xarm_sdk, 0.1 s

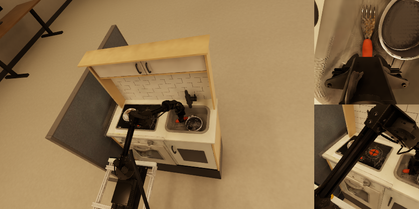R 372 -195 17, 1 0 -100, -92 -39 -1, 32. Camera -209 -495 980, 54 38 -75, 20 -93 -32
arm.set_servo_cartesian([372.3, -195.3, 17.2, -179.3, -0.1, -67.3])
arm.set_gripper_position(483)

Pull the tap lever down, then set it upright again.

arm.set_servo_cartesian([371.5, -193.9, 17.2, -179.6, 0.2, -67.3])
arm.set_gripper_position(487)
